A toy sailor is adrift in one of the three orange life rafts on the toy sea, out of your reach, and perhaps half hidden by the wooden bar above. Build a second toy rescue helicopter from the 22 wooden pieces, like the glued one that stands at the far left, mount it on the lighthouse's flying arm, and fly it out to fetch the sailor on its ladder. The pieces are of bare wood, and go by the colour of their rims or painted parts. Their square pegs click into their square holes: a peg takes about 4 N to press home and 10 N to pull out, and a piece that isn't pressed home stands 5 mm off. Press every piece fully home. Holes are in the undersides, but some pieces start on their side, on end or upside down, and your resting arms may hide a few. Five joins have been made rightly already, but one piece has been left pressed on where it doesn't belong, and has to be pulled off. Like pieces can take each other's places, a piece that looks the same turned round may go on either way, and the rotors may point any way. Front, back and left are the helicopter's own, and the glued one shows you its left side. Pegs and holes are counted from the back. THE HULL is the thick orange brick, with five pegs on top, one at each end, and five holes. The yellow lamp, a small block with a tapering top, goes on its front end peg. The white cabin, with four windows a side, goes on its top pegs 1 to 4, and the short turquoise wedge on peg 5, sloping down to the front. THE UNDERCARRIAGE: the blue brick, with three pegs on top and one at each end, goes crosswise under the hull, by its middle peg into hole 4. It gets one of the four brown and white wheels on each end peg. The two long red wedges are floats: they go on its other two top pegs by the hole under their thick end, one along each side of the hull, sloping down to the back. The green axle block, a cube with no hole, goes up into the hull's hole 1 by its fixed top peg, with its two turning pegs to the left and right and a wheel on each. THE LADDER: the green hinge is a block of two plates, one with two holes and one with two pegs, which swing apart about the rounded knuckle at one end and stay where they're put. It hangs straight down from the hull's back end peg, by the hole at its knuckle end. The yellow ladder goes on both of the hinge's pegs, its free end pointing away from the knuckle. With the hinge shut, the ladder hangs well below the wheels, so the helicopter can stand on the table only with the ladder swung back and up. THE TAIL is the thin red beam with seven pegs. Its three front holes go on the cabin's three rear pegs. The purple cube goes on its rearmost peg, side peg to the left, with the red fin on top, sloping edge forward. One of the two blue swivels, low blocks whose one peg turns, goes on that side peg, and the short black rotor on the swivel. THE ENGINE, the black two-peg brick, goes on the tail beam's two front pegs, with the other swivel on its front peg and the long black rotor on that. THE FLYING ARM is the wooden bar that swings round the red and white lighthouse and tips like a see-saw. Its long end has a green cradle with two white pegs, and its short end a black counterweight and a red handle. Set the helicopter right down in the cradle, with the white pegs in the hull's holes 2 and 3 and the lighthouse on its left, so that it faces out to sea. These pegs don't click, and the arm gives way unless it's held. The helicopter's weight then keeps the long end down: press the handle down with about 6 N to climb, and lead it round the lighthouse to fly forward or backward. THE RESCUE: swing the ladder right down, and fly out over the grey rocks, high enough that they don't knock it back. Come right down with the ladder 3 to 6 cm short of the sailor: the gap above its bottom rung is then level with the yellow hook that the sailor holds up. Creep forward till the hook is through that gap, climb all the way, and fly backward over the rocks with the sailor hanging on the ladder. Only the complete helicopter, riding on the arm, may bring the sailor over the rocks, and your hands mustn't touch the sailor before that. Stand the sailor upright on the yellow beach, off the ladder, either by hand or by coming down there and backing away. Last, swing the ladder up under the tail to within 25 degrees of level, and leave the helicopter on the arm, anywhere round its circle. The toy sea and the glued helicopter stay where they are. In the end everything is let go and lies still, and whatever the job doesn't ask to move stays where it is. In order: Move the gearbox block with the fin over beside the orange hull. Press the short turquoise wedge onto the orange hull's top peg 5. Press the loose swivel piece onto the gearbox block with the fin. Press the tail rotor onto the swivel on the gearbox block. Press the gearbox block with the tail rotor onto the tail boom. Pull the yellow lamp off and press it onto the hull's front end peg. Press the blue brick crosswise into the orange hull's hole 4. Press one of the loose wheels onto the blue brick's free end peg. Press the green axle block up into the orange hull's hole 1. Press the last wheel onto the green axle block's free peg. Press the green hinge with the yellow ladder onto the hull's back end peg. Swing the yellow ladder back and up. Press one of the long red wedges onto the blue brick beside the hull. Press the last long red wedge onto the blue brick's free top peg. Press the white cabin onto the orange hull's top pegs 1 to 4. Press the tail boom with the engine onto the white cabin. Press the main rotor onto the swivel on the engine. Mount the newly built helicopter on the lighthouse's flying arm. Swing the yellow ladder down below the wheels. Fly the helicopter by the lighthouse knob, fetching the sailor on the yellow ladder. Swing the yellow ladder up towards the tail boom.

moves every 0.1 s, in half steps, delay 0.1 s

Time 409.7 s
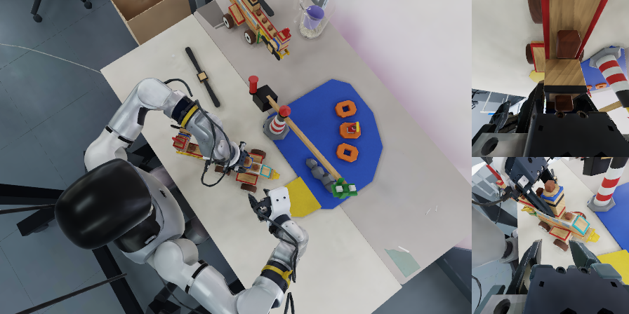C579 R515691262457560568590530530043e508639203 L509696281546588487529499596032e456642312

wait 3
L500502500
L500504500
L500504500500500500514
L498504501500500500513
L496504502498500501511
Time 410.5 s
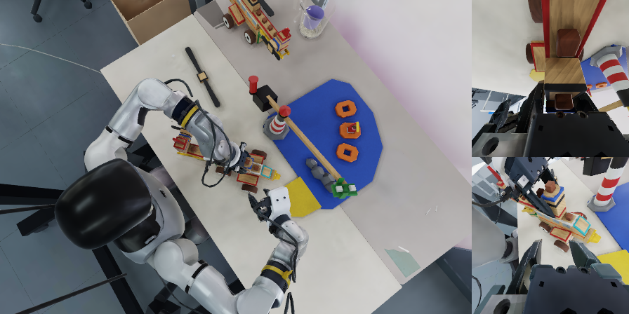C579 R515691262457560568590530530043e508639203 L511695280548587486528500596042e456642312

L490510503
L492510502
L493510499
L494508501
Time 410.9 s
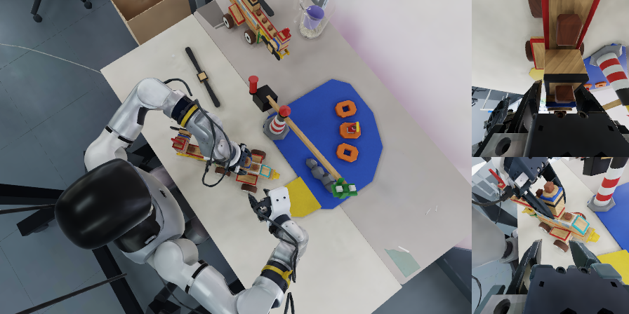C579 R515691262457560568590530531043e508639203 L510695281547587486528500596043e456642312

L496506502
hold
L496496502
L495490503
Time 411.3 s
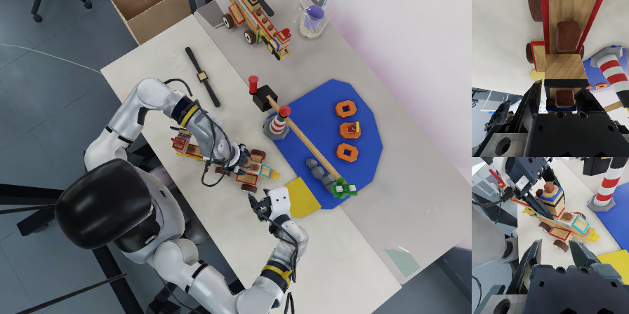C579 R515691262457560568590530531043e508639203 L510696281547587486528500596043e455642312

L488476502
L483464502
L475452500
L470446502
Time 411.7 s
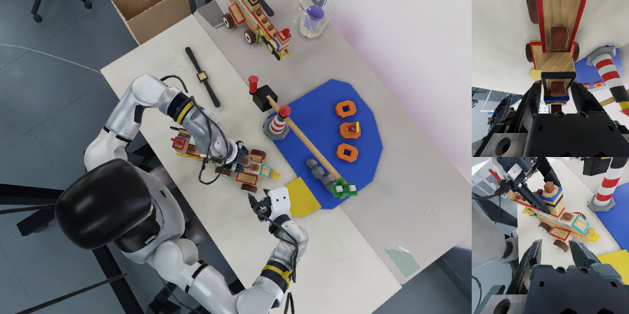C579 R515691262457560568590530531043e508639203 L507691283547587487528499596043e452639314

L468446512496496500500
L468452521495490498500
L482464543492482497500
L492472558491478496500
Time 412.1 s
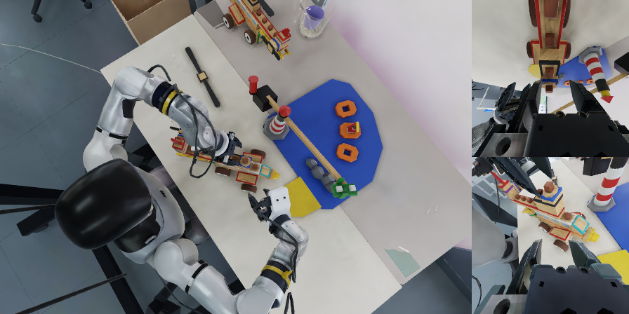C579 R515691262457560568590530531043e508639203 L502683288549586489522500598043e446635316

L502480560491478496500
L503486566492478493500
L501492572492476493500
L499492584494474492500
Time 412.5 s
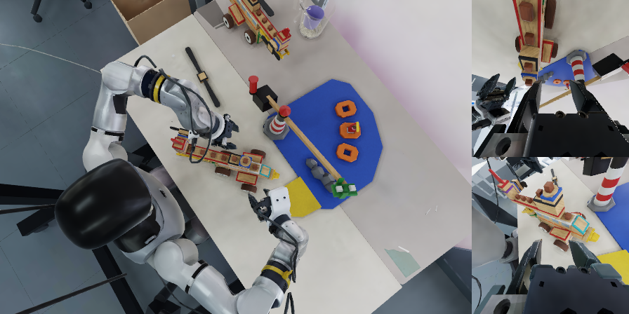C579 R515691262457560568590530531043e508639203 L502680300553585492507505600043e440636318

L501494558495482494500
L498500560497482495500e479520511
L492506565495482496500
L488506581496478493500
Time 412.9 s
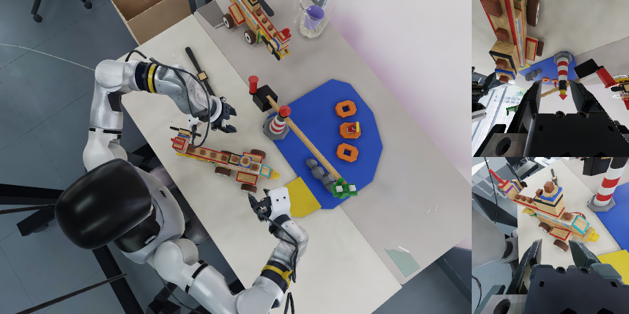C579 R515691262457560568590530531043e508639203 L500682311555584495495509599043e435638320

L494498562499484494500
L489506560500484496500
L482514564500484496500
L475520577500482496500
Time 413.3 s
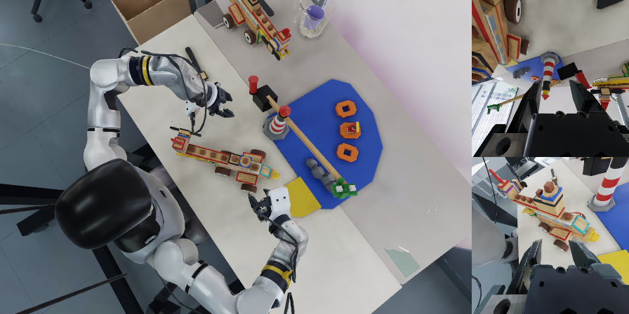C579 R515691262457560568590530531043e508639203 L497684323556583500485510598043e430641322

L484512556502486495500
L480514556503486496500
L472522558502486499500
L464528569503484501500
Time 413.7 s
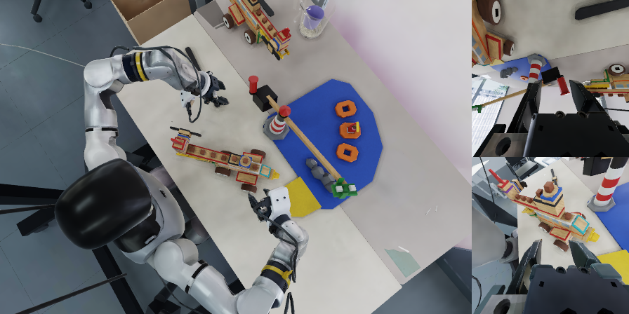C579 R515691262457560568590530531043e508639203 L492688333557582505477510597043e426643322

L472520553503488501500
L468522551503488501500
L460526553503488501500
L450532560504486503500
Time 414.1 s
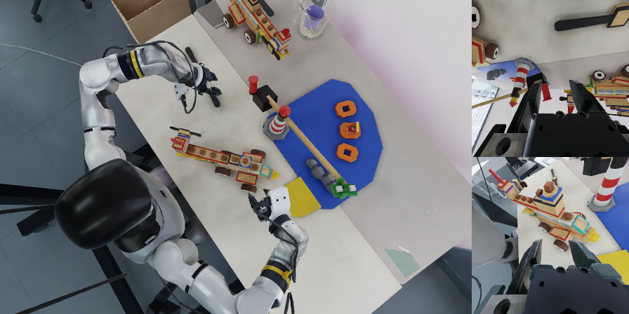C579 R515691262457560568590530531043e508639203 L486693342555583510469509595043e422644323

L465524545504490503500
L462526543504490503500
L454530545504490503500
L443536550505488504500
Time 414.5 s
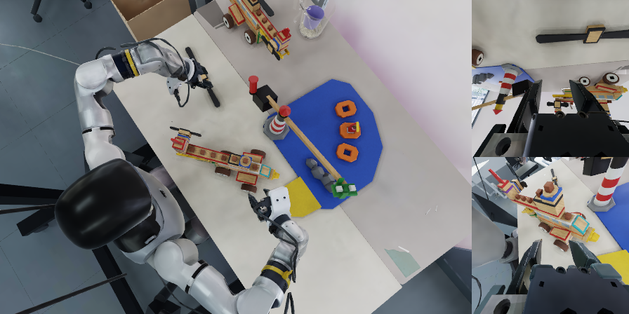C579 R515691262457560568590530531043e508639203 L478698350552584515463507593043e419646322

L462524536504492503500
L460524532505492504500
L452530534503492505500
L449532536504492507500
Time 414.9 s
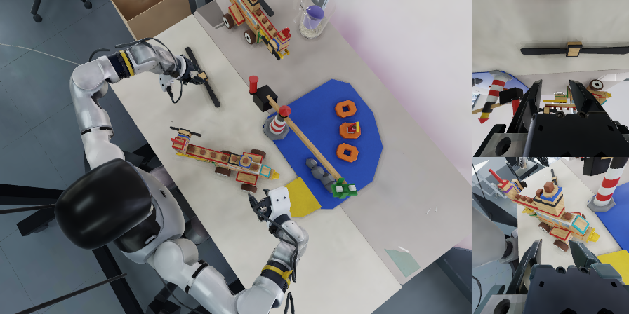C579 R515691262457560568590530531043e508639203 L470703355549585518459504591043e416647322

L459530533504494507500
L467528527503494505500
L472528524503494505500
L478524518
